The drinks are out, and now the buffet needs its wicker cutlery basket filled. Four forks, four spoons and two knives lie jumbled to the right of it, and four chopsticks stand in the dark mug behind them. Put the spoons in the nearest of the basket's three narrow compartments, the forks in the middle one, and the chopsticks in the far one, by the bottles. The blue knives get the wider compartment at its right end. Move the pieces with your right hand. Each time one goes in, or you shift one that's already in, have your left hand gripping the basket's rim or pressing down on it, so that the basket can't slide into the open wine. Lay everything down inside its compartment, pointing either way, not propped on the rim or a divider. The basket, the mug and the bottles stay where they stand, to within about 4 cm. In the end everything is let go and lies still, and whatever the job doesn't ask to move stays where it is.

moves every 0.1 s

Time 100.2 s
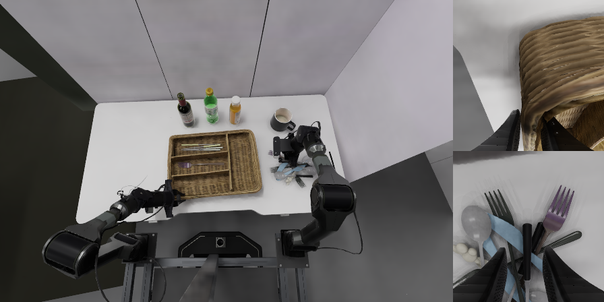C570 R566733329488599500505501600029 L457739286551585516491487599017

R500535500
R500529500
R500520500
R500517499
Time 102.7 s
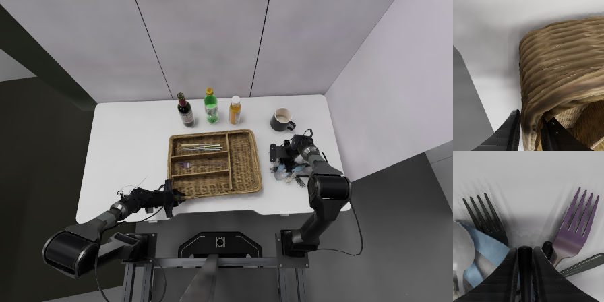C570 R565748328488599500505500600011 L457739286551585516491487599017

R500500500500500500490
R500497500
R500493500
R500485500
R500477501
R500467501
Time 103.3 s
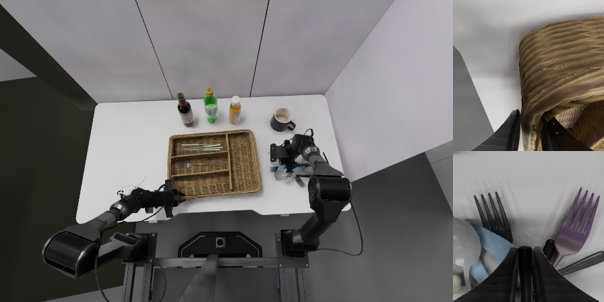C570 R565746327488599499505501600011 L457739286551585516491487599017

R501460503
R501456503
R501456502
R501456501
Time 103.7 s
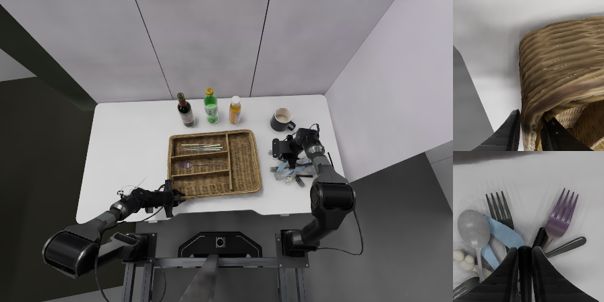C570 R565733328487599500505501600011 L457739286551585516491487599017

R501456500
R501468500
R502480500
R502489500
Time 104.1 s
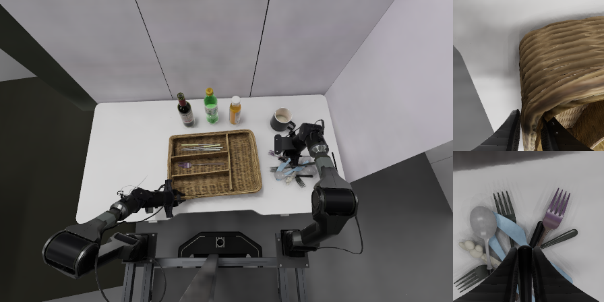C570 R565726328486599500505501600011 L457739286551585516491487599017

R502492501
R502492502
R502492502
R502493501
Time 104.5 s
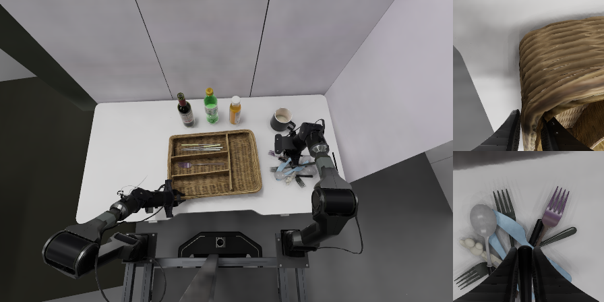C570 R565725328487599500505501600011 L457739286551585516491487599017

R501495501
R500497500
R500499500
hold
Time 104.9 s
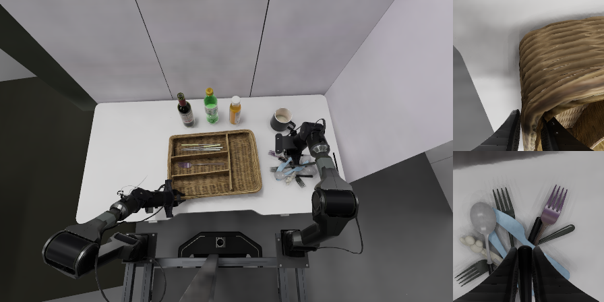C570 R566724329487599501506500600011 L457739286551585516491487599017

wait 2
R495500499
R491500498499500501490
R481500495499499502490
R472500492498499503490
R464500490497499504490
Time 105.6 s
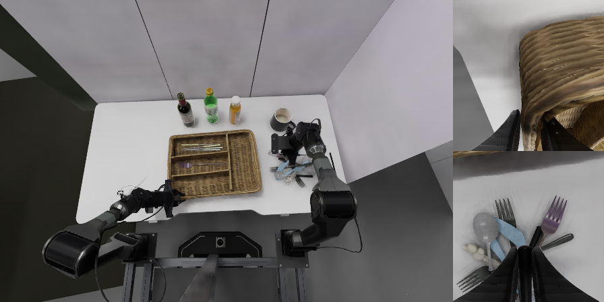C570 R560723328487599501504500600011 L457739286551585516491487599017

R458502486496500504490
R455503484495500505490
R455503484495500505490
R455502484495500505490
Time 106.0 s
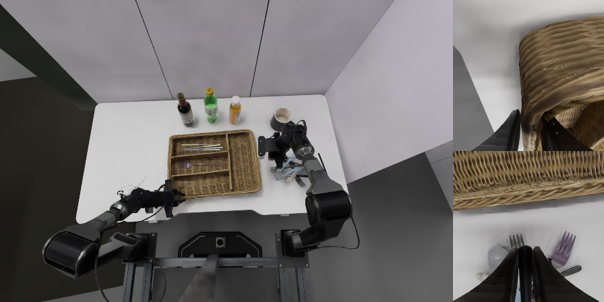C570 R547723324484599498503503600011 L457739286551585516491487599017

R456502484495500505490
R456502484495500505490
R456503484495500505490
R455503485495500505490
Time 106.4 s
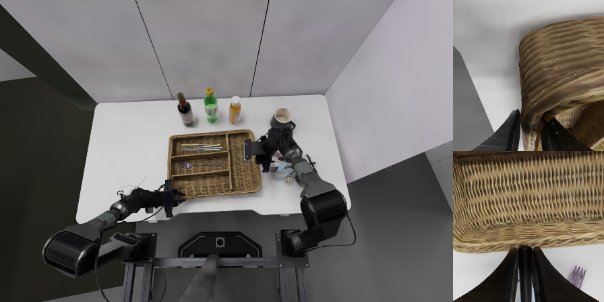C570 R533722320480598494501506600011 L457739286551585516491487599017

R455503486495500505490
R455503487495500505490
R455503488496500504490
R455503489496500504490
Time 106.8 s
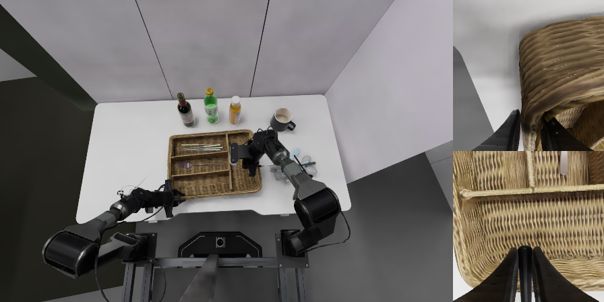C570 R519722315477597491500510600011 L457739286551585516491487599017

R455503489496500505490
R454503489496500505490
R454503489496500505490
R454502490496500505490
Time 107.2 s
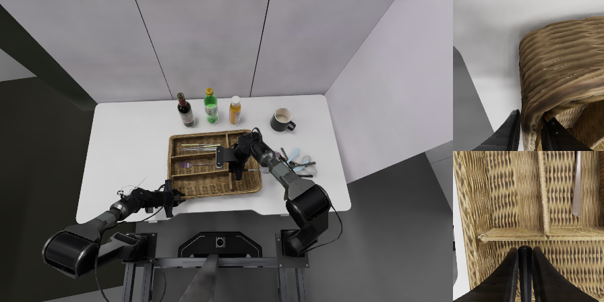C570 R505722311473595487498513599011 L457739286551585516491487599017

R454502490496501505490
R454502490496501505490
R454503489496501505490
R454503489496500505490
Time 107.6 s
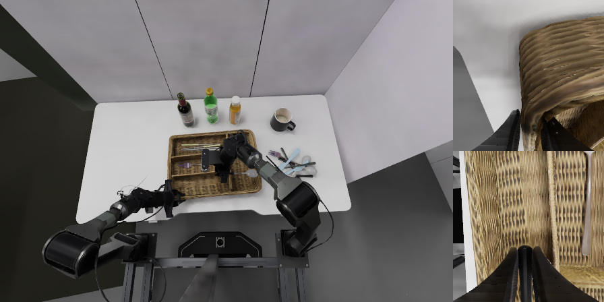C570 R491722308469594484497516599011 L457739286551585516491487599017

R454503489496500505490
R454502489496500504490
R454502489496500504490
R455503488496500504490
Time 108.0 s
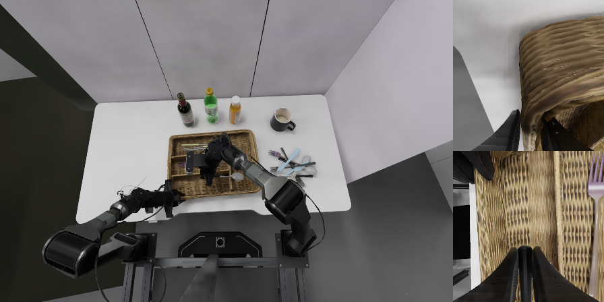C570 R477722305466592482495518598011 L457739286551585516491487599017

R456503486495500504490
R458504486495500504490
R459506487495500503490
R467514489495500501490
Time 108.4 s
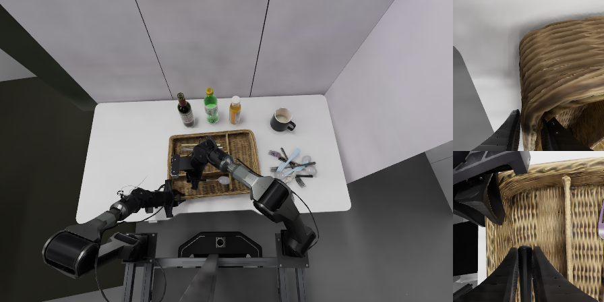C570 R464723301463590479494520598011 L457739286551585516491487599017

R474522490495499499490
R484530493495499497490
R491532495495499497490
R495530497496500497490
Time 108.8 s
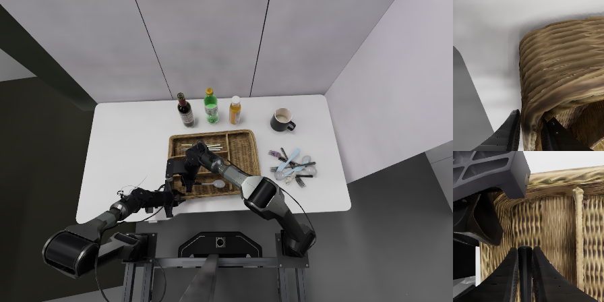C570 R459730299466591475494524597011 L457739286551585516491487599017

R497519498497500499490
R496516498498500500490
R496515498
R496516499498500500490
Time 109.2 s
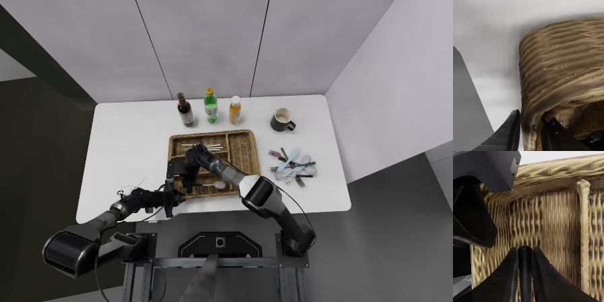C570 R460736299468591473494526596011 L457739286551585516491487599017

R496517498
R497516498
R496514499499499500490
R496514498
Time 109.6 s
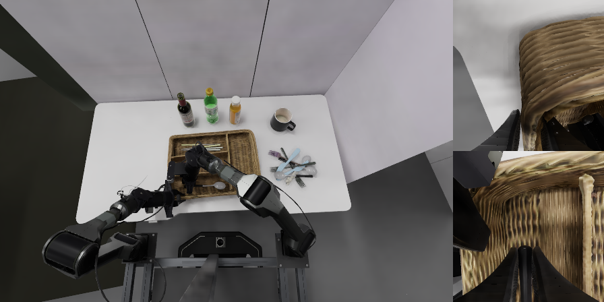C570 R460739299470591472494528596011 L457739286551585516491487599017

R496514498
R496510499
R496507499
R497506498
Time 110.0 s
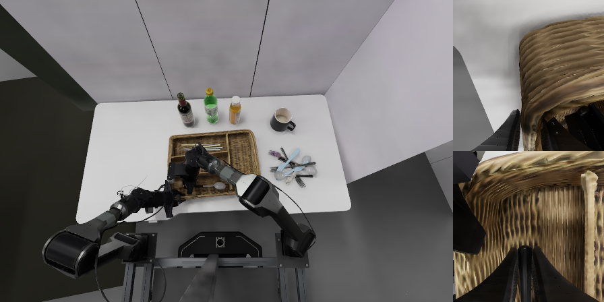C570 R460741299470591472494528596011 L457739286551585516491487599017

R497506498
R497506498
R498505498
R499504498
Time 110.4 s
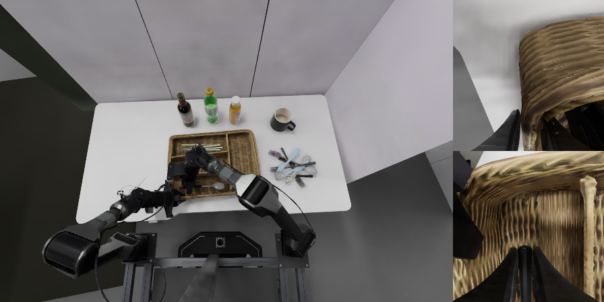C570 R459742299469591472493527596011 L457739286551585516491487599017

R500503498
R500502499
hold
hold
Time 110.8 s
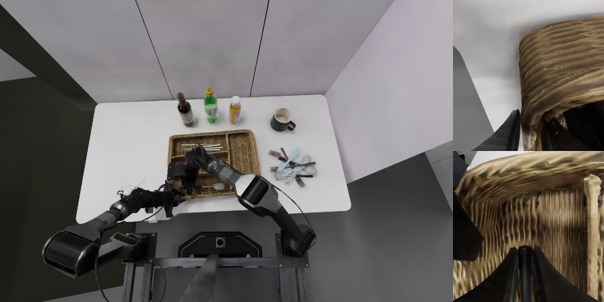C570 R459742298469591471493528596011 L457739286551585516491487599017

hold
hold
R500500500500500499514
R500500500500500499514
R500499500500500500510
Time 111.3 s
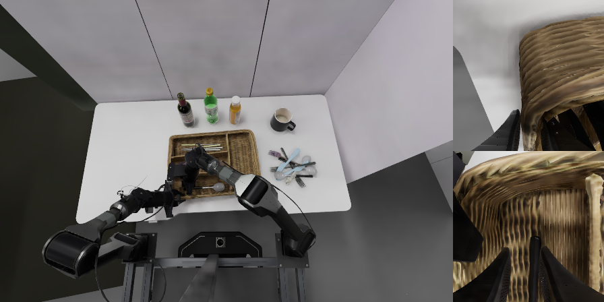C570 R459743298470591471493528596023 L457739286551585516491487599017

R500498501
R500498502
hold
R500494501
R500490501
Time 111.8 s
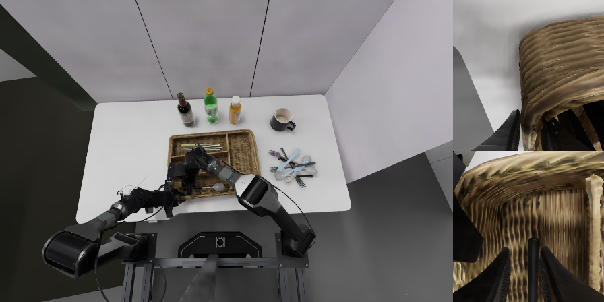C570 R458742298470591471494528596023 L457739286551585516491487599017

R500479501501501502500
R501469501501501503500
R501459501502501504500
R501455500503501505500
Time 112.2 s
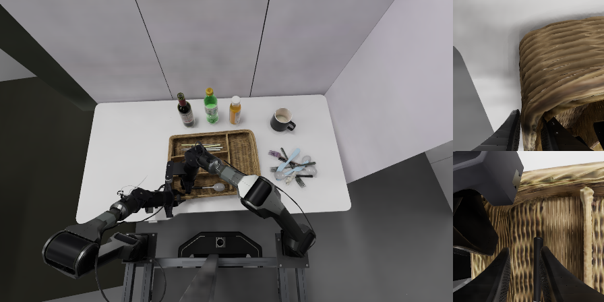C570 R458734298466590473494527596023 L457739286551585516491487599017

R506457500504501506500
R511462501504502505500
R522475501503501502500
R531486503
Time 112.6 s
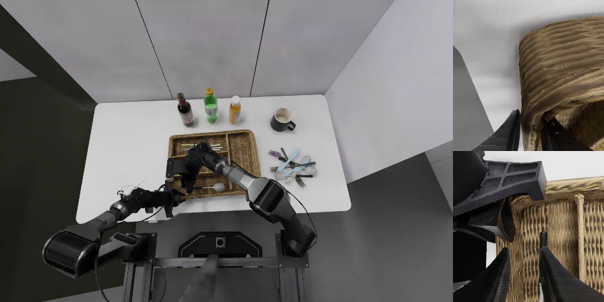C570 R461722298462589477493523597023 L457739286551585516491487599017

R539495505502501498500
R543499506503501497500
R544500506503501496500
R544500507504500496500
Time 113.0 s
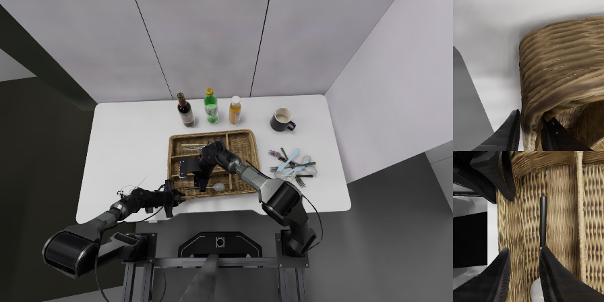C570 R474721299465591478495522597023 L457739286551585516491487599017

R545501507504500496500
R546501507504500496500
R546502507504500496500
R546502507504500495500
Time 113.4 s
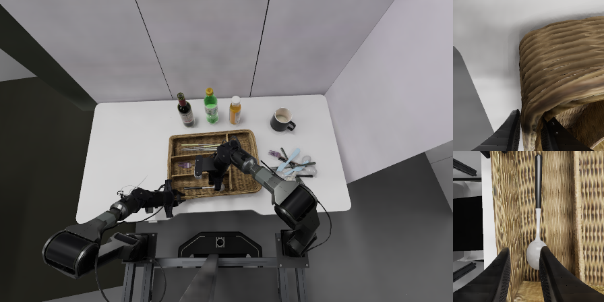C570 R489721301468593480496520598023 L457739286551585516491487599017

R546502506504500495500
R546502506503500495500
R546502506503500495500
R546502505503500495500
